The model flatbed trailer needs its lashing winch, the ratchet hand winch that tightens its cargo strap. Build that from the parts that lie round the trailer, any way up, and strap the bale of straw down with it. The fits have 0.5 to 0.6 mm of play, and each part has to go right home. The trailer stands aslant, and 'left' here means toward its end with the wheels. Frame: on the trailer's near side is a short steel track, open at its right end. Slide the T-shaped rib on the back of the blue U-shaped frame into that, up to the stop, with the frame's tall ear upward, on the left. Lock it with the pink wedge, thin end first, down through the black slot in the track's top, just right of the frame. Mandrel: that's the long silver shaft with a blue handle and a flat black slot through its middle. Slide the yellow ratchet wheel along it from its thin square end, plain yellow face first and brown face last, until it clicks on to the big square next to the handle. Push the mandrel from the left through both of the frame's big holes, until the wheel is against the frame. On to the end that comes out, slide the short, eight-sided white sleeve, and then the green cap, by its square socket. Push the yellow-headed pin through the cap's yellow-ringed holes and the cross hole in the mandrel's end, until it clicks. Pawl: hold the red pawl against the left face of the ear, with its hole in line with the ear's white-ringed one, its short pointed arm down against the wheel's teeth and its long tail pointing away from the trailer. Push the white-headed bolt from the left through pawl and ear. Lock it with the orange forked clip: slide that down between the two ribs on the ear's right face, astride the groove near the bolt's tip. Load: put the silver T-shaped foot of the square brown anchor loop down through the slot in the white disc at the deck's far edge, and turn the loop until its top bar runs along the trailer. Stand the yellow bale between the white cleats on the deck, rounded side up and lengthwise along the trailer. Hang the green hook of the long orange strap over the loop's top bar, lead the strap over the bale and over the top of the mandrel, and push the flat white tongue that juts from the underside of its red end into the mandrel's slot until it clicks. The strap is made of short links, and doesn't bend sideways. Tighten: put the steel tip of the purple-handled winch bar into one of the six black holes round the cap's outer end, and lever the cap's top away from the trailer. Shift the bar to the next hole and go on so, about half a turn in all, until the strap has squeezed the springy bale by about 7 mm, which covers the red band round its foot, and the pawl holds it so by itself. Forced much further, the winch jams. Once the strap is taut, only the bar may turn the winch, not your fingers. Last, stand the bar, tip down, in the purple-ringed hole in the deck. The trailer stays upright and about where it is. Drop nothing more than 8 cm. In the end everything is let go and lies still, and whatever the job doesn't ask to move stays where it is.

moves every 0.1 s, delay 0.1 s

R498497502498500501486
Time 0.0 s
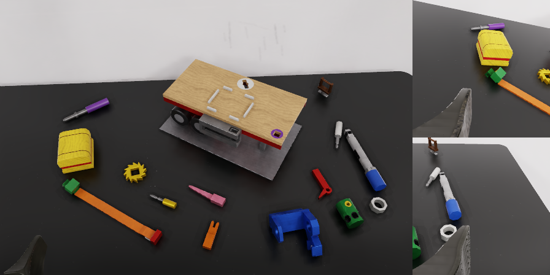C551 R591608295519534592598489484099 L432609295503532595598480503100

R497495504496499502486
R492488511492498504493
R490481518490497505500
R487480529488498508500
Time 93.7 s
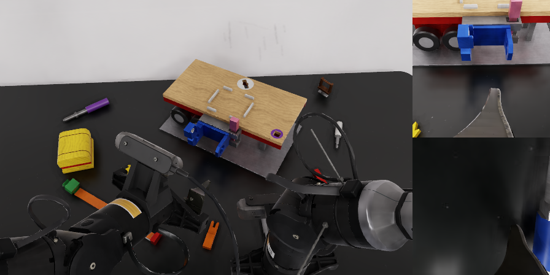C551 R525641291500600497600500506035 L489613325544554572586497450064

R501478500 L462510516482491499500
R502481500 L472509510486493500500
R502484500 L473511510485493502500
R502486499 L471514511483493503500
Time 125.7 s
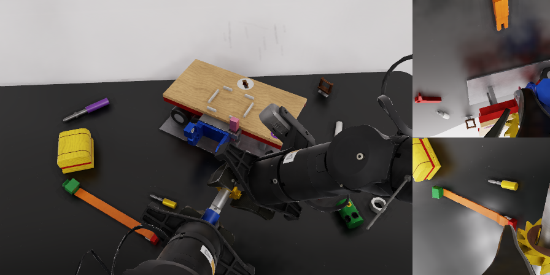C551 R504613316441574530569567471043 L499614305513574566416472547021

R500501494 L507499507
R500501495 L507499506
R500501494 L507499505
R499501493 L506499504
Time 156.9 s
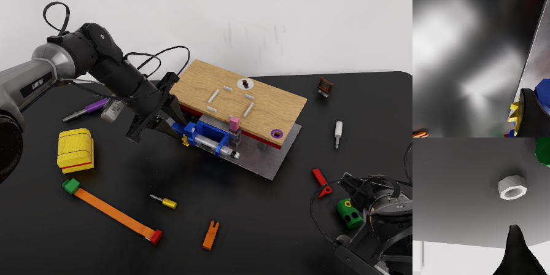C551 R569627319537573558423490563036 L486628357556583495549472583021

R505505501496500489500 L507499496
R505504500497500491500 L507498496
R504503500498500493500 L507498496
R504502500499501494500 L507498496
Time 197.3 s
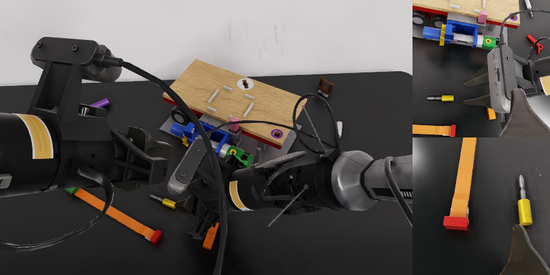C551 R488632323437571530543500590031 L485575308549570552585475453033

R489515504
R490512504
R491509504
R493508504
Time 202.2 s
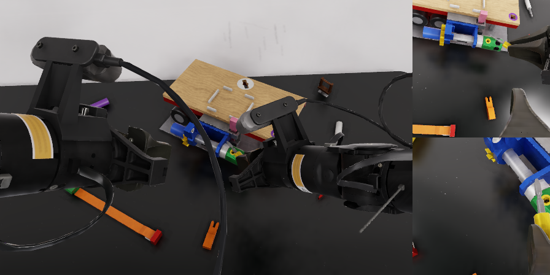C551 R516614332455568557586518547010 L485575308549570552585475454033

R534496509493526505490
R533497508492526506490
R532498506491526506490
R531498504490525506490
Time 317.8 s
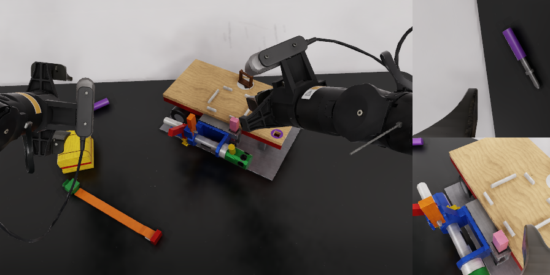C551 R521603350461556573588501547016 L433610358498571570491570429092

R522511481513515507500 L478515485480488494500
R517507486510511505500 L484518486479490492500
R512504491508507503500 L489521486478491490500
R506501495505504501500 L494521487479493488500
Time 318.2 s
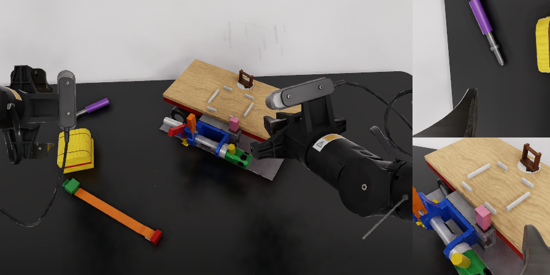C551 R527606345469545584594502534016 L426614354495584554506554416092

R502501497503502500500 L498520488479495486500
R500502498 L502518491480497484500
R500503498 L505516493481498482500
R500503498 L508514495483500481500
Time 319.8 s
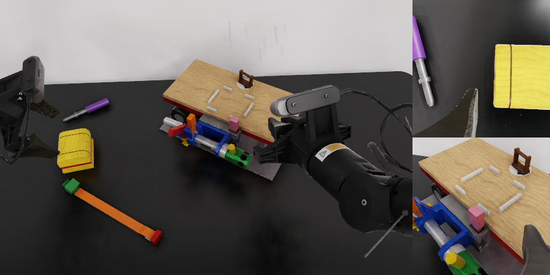C551 R528606344471543585595502532016 L427624354545588516525505403092

L504501499499501498500
L504501499
L504501498
L503501498
L502501498
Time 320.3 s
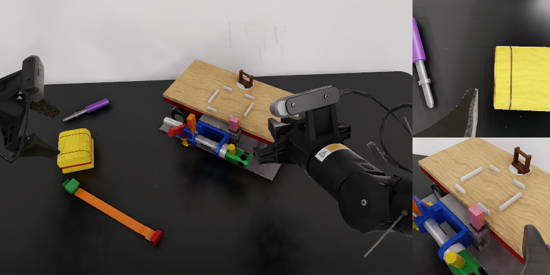C551 R528606344471543585595502532016 L428623354546588515525504403092

L502501499
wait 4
L502504500499501499500
L505508501
L508516502498502499500
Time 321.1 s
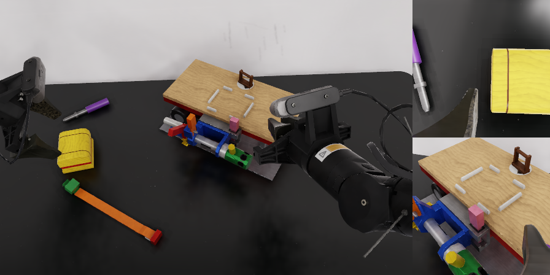C551 R528606344471543585595502532016 L428625354547587513524502403092

L508519502
L509518503499502499500
L508517503
L507515503
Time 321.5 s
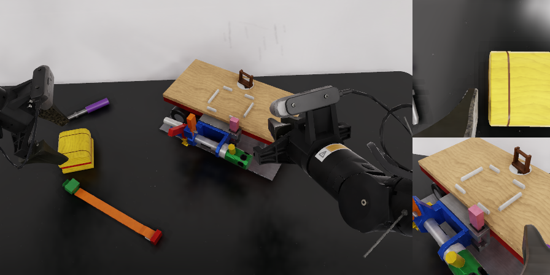C551 R528606344471543585595502532016 L430630354549587511522500402092

L506513502
L506512502
L505511501
L505510501500500500500
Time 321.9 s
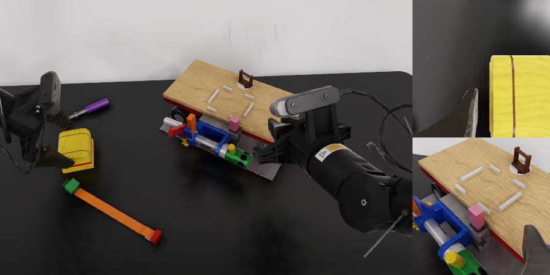C551 R528606344471543585595502532016 L432633355549586511522500402092

L505510501
L505509501
L504507501
L503504501
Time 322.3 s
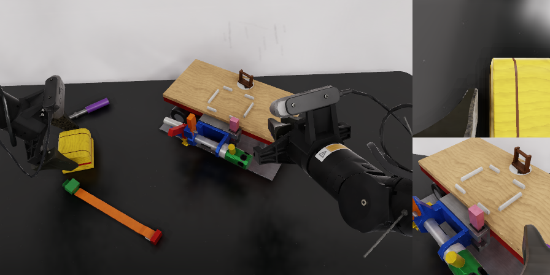C551 R528606344471543585595502532016 L433636355550586510522499402092

L502503501
L502502501
L502502500
L501502500
L501502500499500500460
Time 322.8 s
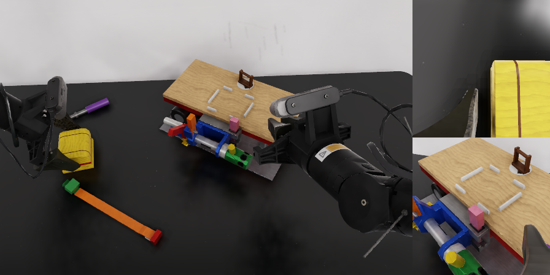C551 R528606344471543585595502532016 L433636355549586511522499402092

L500501500499500500460
L500500500500500500460
L500499500500501500460
L500499500500501500460
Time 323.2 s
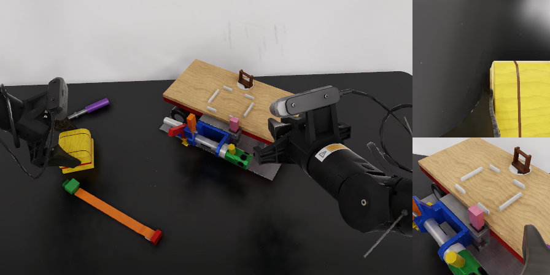C551 R528606344471543585595502532016 L433637355549586510522499402072

L500499500500500500460
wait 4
R501500501501499499500 L500496500
R502501501502498497500 L500493500
R503502502505496494500 L503483502500499501490
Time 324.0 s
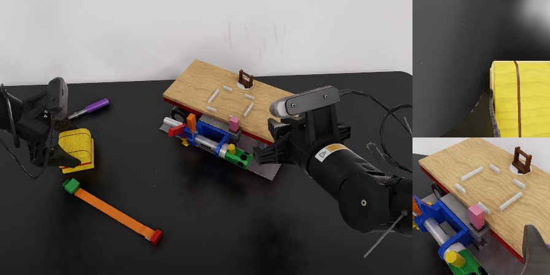C551 R527607344470543585594500533016 L433636355550586510522499402072

R504502503508494492500 L506472505501498503490
R505502503509494492500 L511462508502496504490
R504501503510494492500 L516454511503494506490
R503500503508495493500 L516457511504493505490
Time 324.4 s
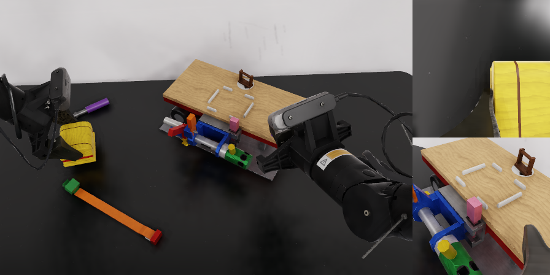C551 R528608344468539586591488540016 L437629357546588511525500403072

R503500503507495494500 L519459510504492505490
R503500502507495494500 L520460510504491505490
R503501502507495494500 L522459512504490505490
R503500502507496495500 L525458513505489504490
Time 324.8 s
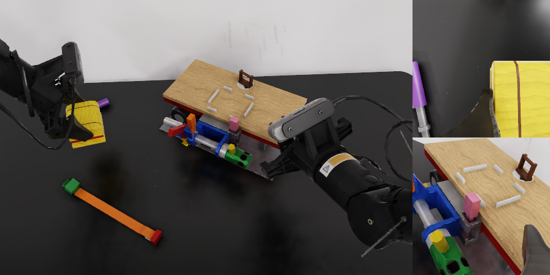C551 R529609345465535587587478544016 L444618360540590517532503405072

R503500502506497495500 L526458512506488503490
R503500502506497495500 L527459511506488503490
R503500502505497495500 L529460511506487502490
R503500502505496495500 L530462512506486501490
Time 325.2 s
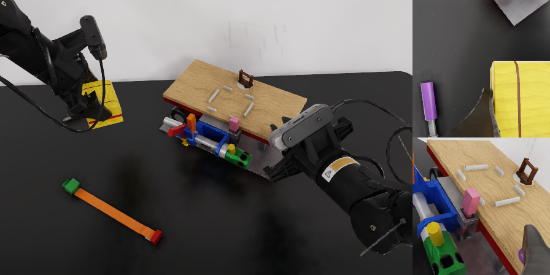C551 R529609345463531587584471546016 L454608363535591523542506410072

R503500502505496495500 L531463512506486500490
R503501502506497495500 L533466512506485498490
R503501502506497495500 L535468512506484497490
R504501502505497495500 L536471512506484497490
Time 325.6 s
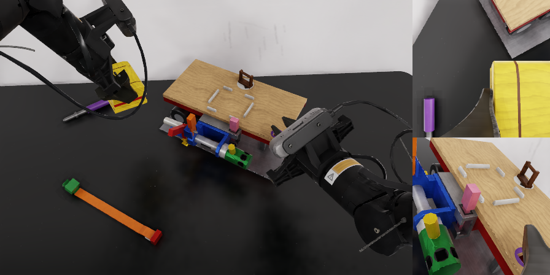C551 R530610345461529587580464548016 L466601365531591529554507416072

R504500502505497496500 L538476513506484497490
R503500501504497496500 L540482514505484496490
R502500501504497496500 L539488514504485495490
R502500501504498497500 L540494513503485495490
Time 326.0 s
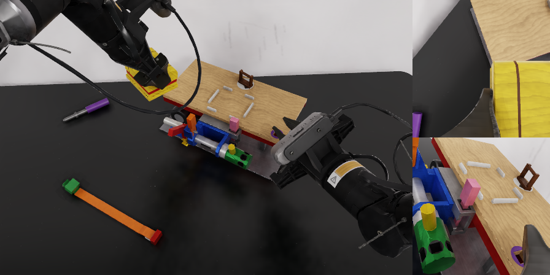C551 R530610345459527587576458549016 L480597366529589534567507426072

R502500502503499498500 L540496513503485495490
R503499502 L539497512504486495490
R503499501 L539500511504487495490
R503499501 L539502510503487494490
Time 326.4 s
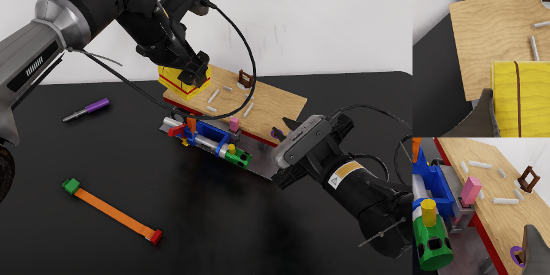C551 R530610346458526587575456549016 L493600368526589537577504436072

R502499501 L530500510504490495490
R502499501 L527501508504491496490
L523500508504492496490
L517497509504493496490
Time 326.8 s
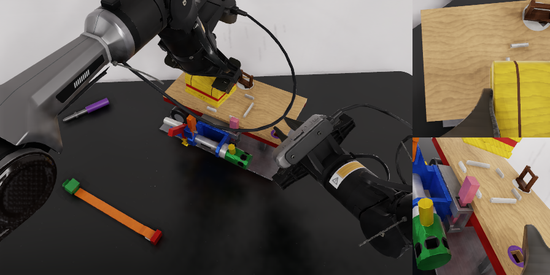C551 R531610346458525587575456549016 L503605367525589537583501444072

L516497508504495497490
L513496509505496497490
L511495508505496498490
L509496508505497498490
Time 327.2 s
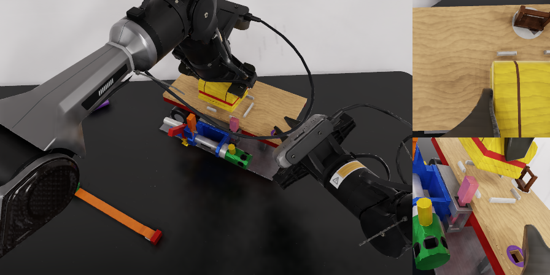C551 R531610346458525587575456549016 L507608367524590537585499447072

L507495508505497497490
L506495508505498497490
L504493508505498498490
L503496507505499498490
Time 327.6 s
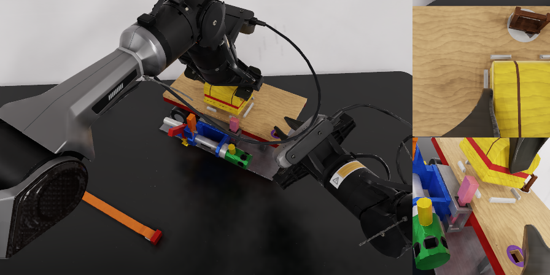C551 R531610346458525587575456549016 L509610368524589538586499449072

L502498507505499498490
L502496507505499498490
L501494507505499498490
L501493507505499499490
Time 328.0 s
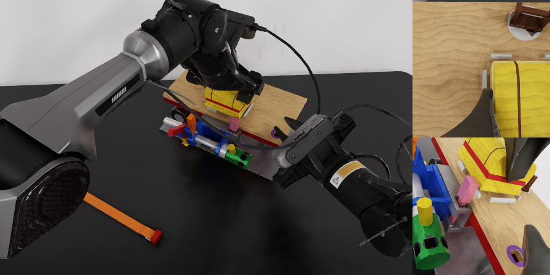C551 R531610346458525587575456549016 L510612368524589538586499449072

L501492507505500499490
L501491507505500499490
L501490507504500498490
L501491507504500498490
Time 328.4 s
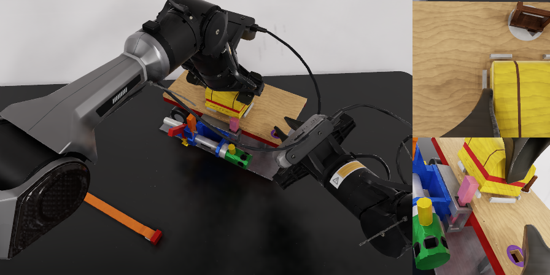C551 R531610346458525587575456549016 L510613368524589538586499449072

L500490507505500498490
L500489507505499498490
L500490506504499498490
L499491504503500499490
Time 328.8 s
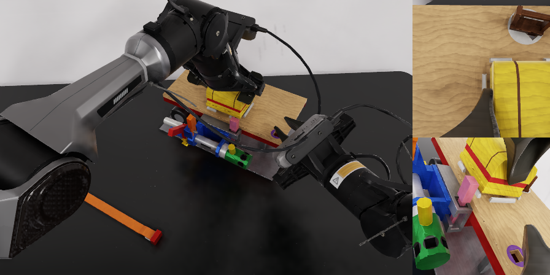C551 R531610346458525587575456549016 L510612369524588540586499449072

L498492502
L498494502
L499496501
hold
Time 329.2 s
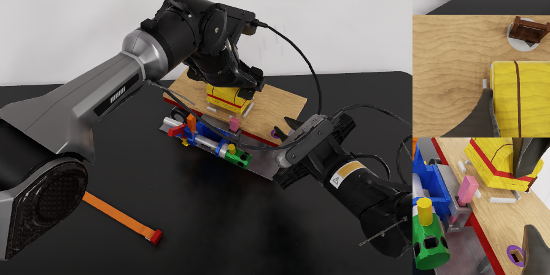C551 R531610346458525587575455549016 L510610369525587542586499449072

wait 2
L499504501
L498506502
L498509502
L500510501
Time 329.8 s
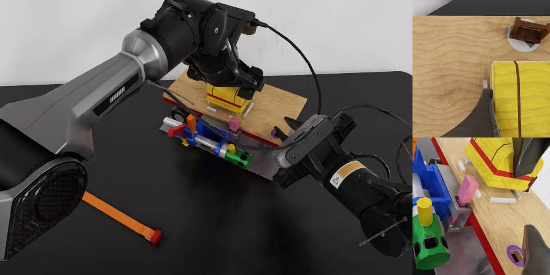C551 R531610346458525587575455549016 L510611369525587542586500449072

L500508501
L501506501
L501504500
L500504500
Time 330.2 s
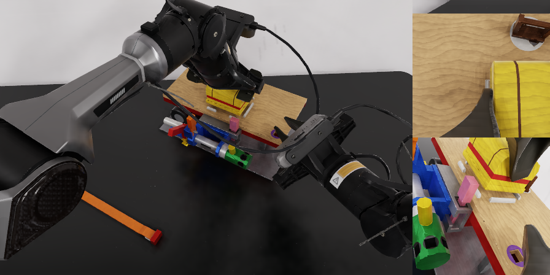C551 R531610346458525587575455549016 L510612369525587542586500449072

L500504500
L500504500
L501503500
L501503500
L501503500
L500503500
L501502500
hold
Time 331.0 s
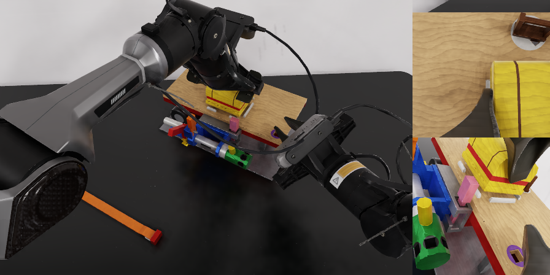C551 R531610346458525587575455549016 L510613370525587542586500449072

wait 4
L500500500
L501501500
L501503500
L502505499
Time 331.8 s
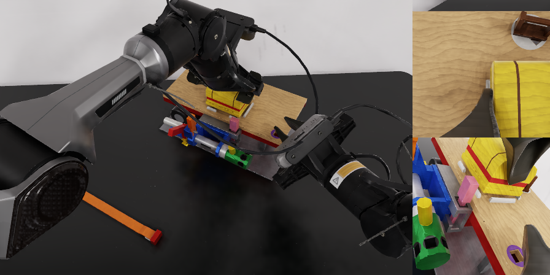C551 R531610346458525587575455549016 L510613370525587542586500449072

L501507499500499500490
L500509499501498500490
L499508499
L500504499
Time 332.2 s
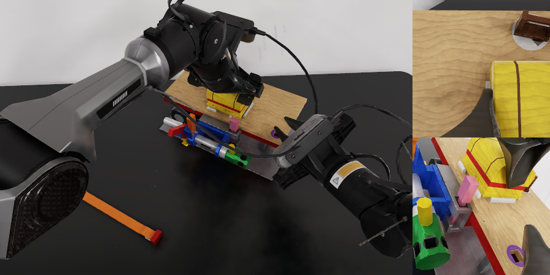C551 R531610346458525587575455549016 L510615370525587543586499450072

L499502499
L499503499
L499503499
L499503499
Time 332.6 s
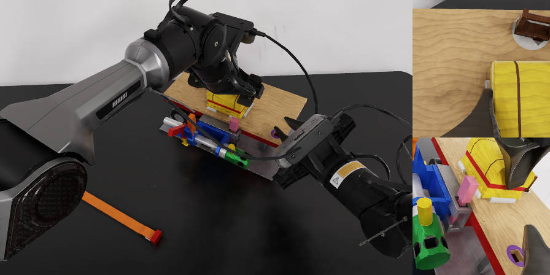C551 R531610346458525587575455549016 L510615370525587543587499450072

L499503500
L499502500
L499502500
hold
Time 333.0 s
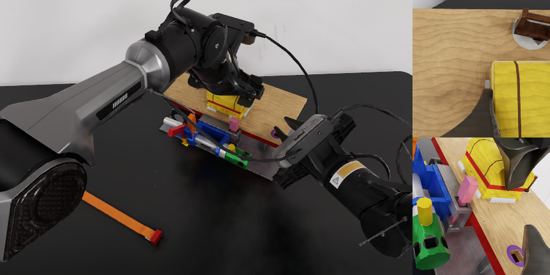C551 R531610346458525587575455549016 L510615370525587543587500450072

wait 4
L500501500499500500515
L500501499499500500515
L500501499499500500513
hold
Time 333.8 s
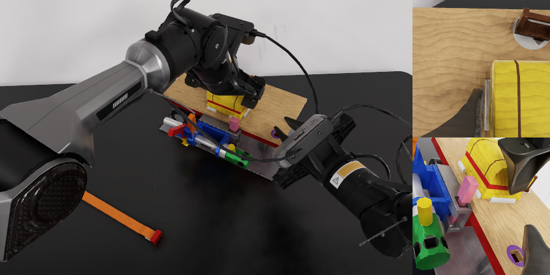C551 R531610346458525587575455549016 L510615370525587543587500451085

hold
hold
L499497498
L498493496
L496486492
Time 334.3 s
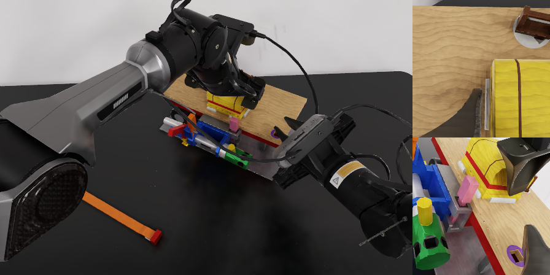C551 R531610346458525587575455549016 L510615369524587543587500451085

L494478488
R502498505500501499500 L490473481
R504497509499502498500 L486474475
R508494522497506496509 L481482467
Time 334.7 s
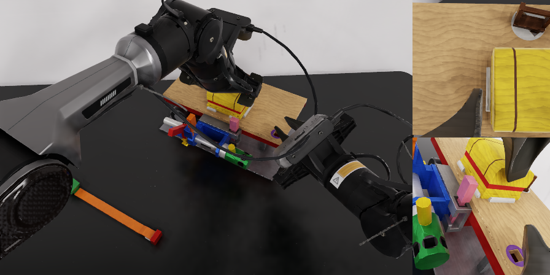C551 R531610346459526588575455548016 L507609365524587543587500451085

R511490532495508495509 L480489463
R510490529496508496505 L485492471
R512490532493508496500 L491491473503500497500
R513491535491509496500 L495488472504501495500
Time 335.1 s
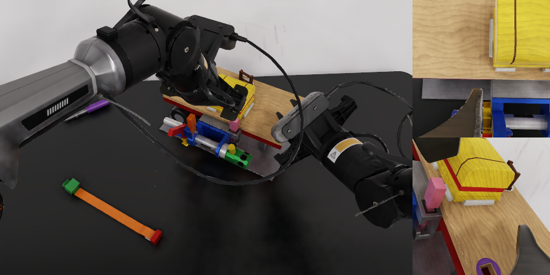C551 R534608355467532589576453545024 L500607355524588542587500451085

R512490535490508496500 L497487473504501494500
R509491535486506497500 L505479473505502489500
R506494537482504497500 L513472473506502484500
R500498534478500499500 L521465472507502479500
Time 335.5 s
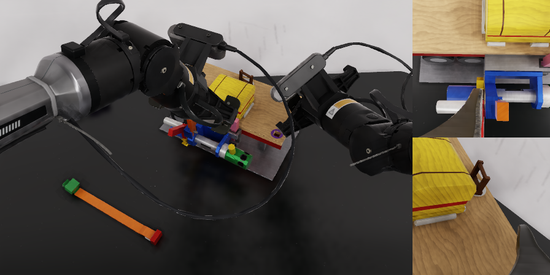C551 R538604368475544587577455545024 L499603346531584545586495450085

R494502529476496501500 L525462472507501476500
R494505516483496502500 L519472481505501482500
R489506511484492503500 L516473483505499482500
R484506511483489504500 L515472482506498480500
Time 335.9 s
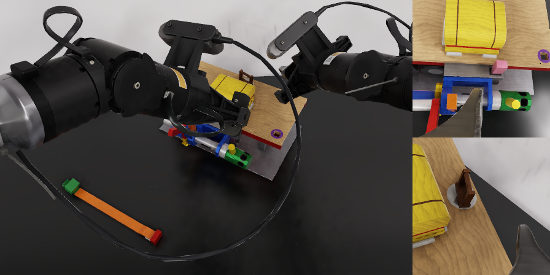C551 R537604376473560575576465555024 L505594340548573550584480449085

R479505511482485506500 L514469481506496477460
R477504508482484507500 L512466482507495475460
R476506504484482507500 L506470486506492476473
R475506501485480508500 L501473489506490477493
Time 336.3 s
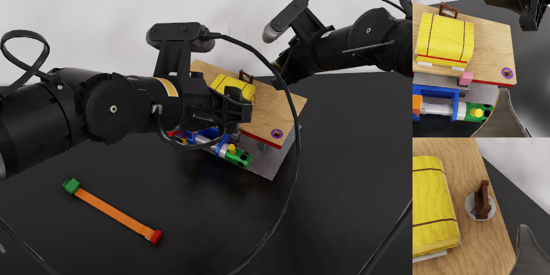C551 R531606380458570558568481571024 L508586334560556557579463452046

R477505498487481508500 L494480494505487478500
R479504496488482508500 L489485498504485480500
R484502495491486507500 L482494503503482482500
R488501495494489506500 L478500506501480484500
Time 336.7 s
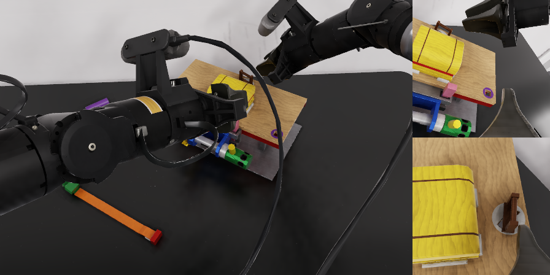C551 R526608380444572541555495583024 L506582334561541568577449462045

R492500495496493504500 L472510509500478487500
R494498497498495503500 L468516511499477491500
R495497497499497502500 L465522510498477495500
R495496498499498502500 L465526510498478498500
